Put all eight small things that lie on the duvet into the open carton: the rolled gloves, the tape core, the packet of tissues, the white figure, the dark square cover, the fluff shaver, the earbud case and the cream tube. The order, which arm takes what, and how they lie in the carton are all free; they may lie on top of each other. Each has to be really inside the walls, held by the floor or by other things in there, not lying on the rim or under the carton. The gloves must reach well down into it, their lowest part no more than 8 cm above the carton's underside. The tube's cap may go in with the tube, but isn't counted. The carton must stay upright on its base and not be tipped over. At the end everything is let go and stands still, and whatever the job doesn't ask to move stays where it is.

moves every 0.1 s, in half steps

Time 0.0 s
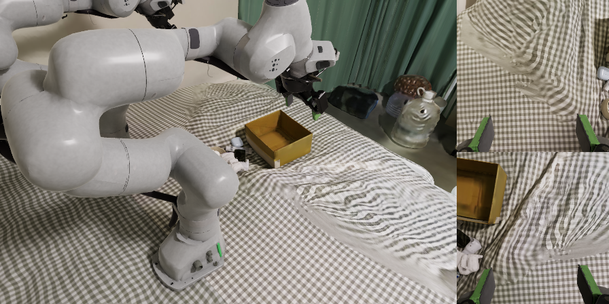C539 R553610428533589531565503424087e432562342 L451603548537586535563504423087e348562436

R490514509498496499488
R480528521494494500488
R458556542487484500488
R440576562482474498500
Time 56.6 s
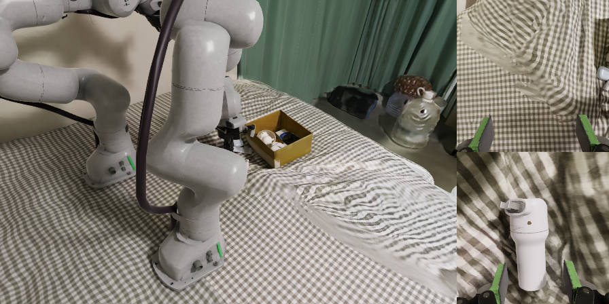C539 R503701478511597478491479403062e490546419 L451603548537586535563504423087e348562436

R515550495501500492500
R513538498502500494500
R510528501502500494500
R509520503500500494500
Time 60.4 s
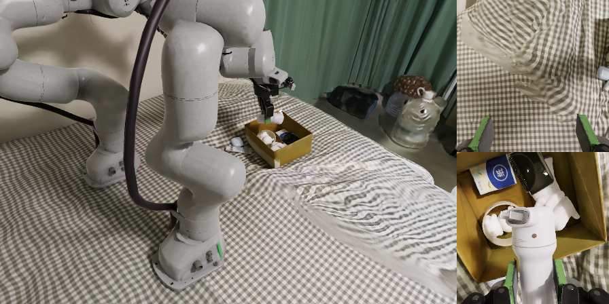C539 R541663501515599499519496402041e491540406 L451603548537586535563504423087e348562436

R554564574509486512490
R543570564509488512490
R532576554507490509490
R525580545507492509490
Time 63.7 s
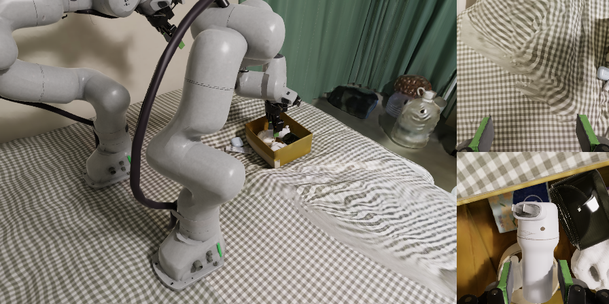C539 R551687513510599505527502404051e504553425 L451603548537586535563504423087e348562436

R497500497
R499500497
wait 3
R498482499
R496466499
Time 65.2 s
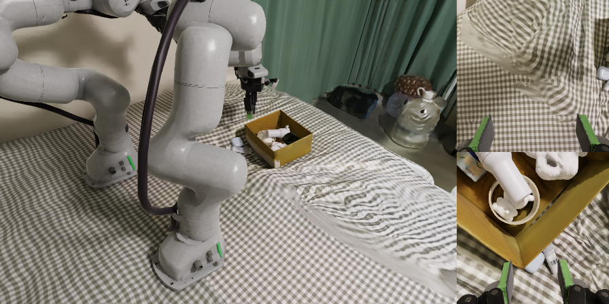C539 R523667516509597478465483408051e492550426 L451603548537586535563504423087e348562436

R425540539470596451500
R430558548471594445500
R447580547473584444500
R461596546478574443500
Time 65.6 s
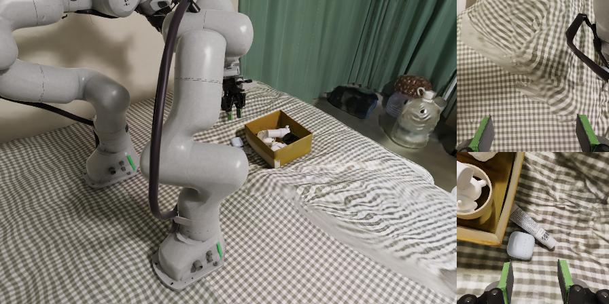C539 R507674519512590458424481437051e486560439 L451603548537586535563504423087e348562436

R489592538485554452500
R511582529490538463500
R524550521495522473500
R528520516499512478500e482536526
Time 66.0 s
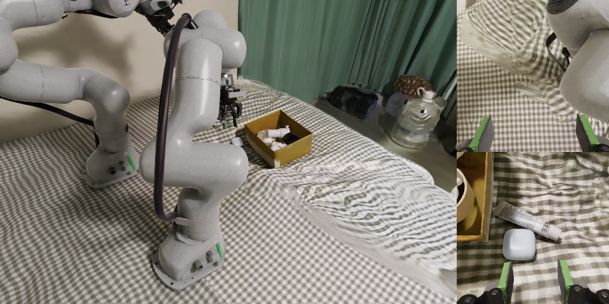C539 R504686521515585449413487453051e484572449 L451603548537586535563504423087e348562436

R525500513500508483500
R518492510502506484500
R512494508501504485500
R510500508502504488500
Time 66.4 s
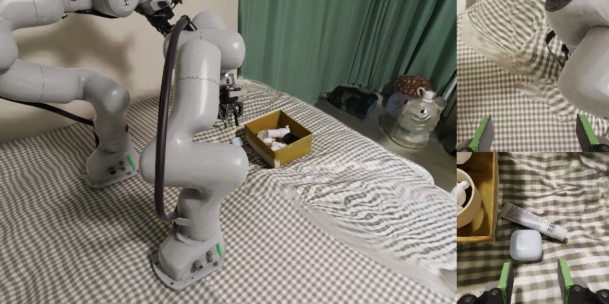C539 R506685522517584449412490454051e483574450 L451603548537586535563504423087e348562436

R509502505501504490500
R508504503501502492500
R508506503
R505506504
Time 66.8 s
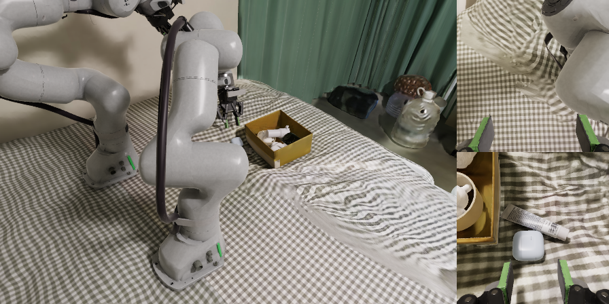C539 R506685522519584449411493456051e481574451 L451603548537586535563504423087e348562436

R505504504
R505502504
R504500501
R504498501
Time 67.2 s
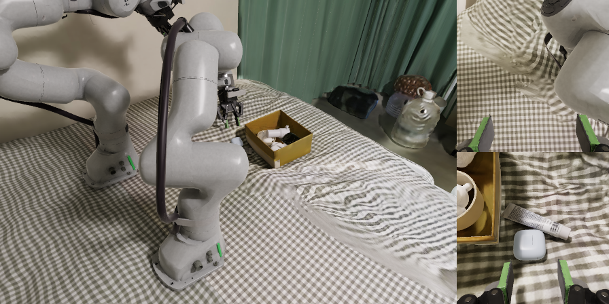C539 R506686523519584449410494456051e481574451 L451603548537586535563504423087e348562436

R504498499
R504498499
hold
hold
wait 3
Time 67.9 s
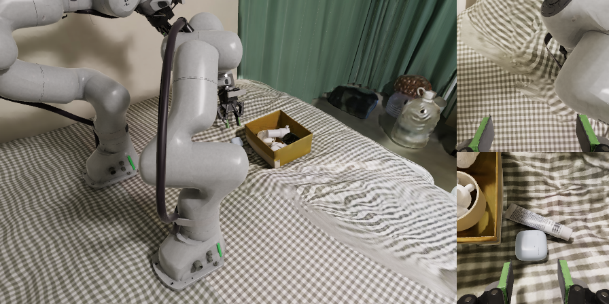C539 R507686523520584449411494455051e481574451 L451603548537586535563504423087e348562436

hold
R505514491501500503511
R512530485501500504511
R516550474501500504510
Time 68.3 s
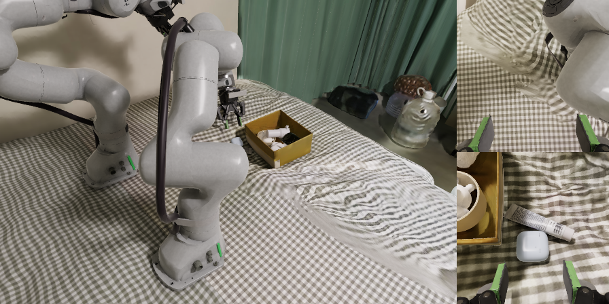C539 R508687522520584449411494456061e482574451 L451603548537586535563504423087e348562436

R518562466502500507500
R514560467
R509552469e491500501
R505542474e485500501
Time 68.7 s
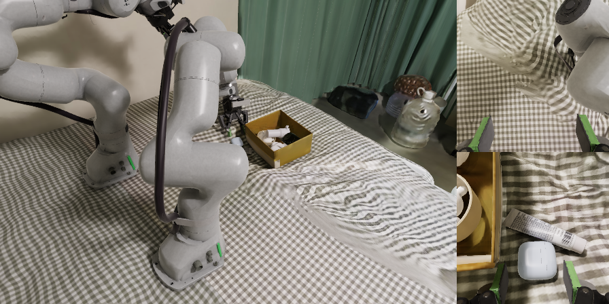C539 R511695518519584450410494456062e483575451 L451603548537586535563504423087e348562436

R502536477
R493536478
R491536478500500506500
R491528482500502506500
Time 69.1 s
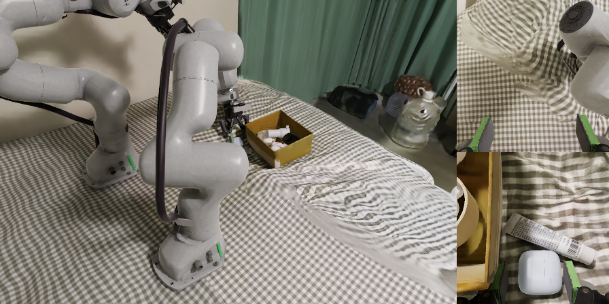C539 R512700516520584450411494455062e482575451 L451603548537586535563504423087e348562436

R492520487500502506500
R491512490500502506500
R489508494500502506500
R489508494502502507500
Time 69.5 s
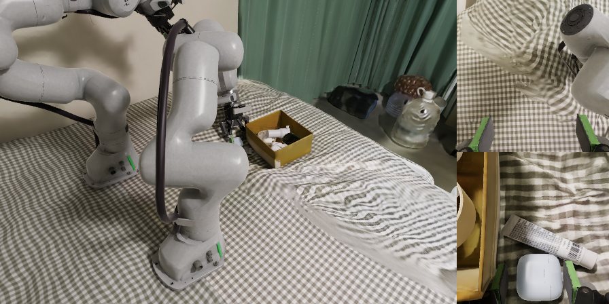C539 R512701515520584449411494455062e482575451 L451603548537586535563504423087e348562436

R489508496502502507500
R491506497
R492502497
R494500498
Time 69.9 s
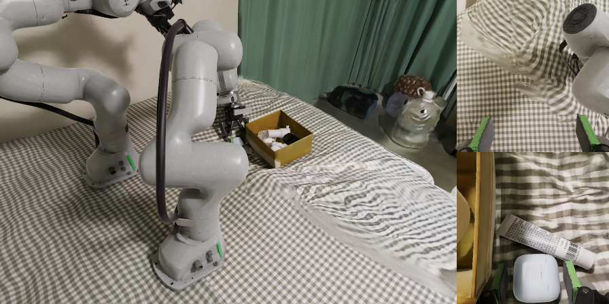C539 R512702514518585450411492455062e482575451 L451603548537586535563504423087e348562436

R496500499
hold
hold
hold
hold
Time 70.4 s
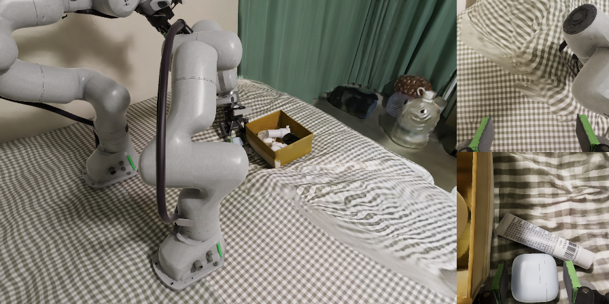C539 R511702514518585450411492455062e481575451 L451603548537586535563504423087e348562436

R500496500500500500460
R500496500500500500460
R500496500500500500460
R500496500500500500460
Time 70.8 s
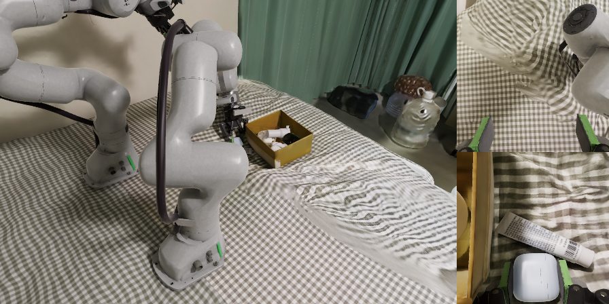C539 R511702514518585450411492455049e481575451 L451603548537586535563504423087e348562436

R500496500500500500460
R500496500500500500460e485500501
R489492507e478502501
R479488512
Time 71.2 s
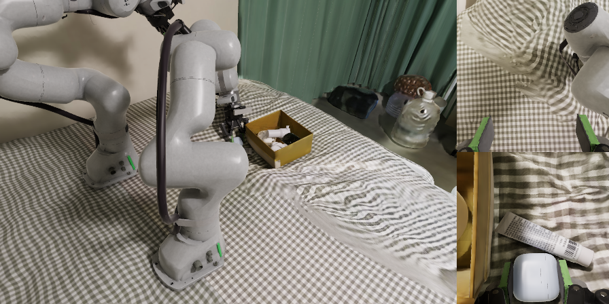C539 R511701515517585450411492456049e480575451 L451603548537586535563504423087e348562436

R472476518
R472464524
R472432526
R474402527
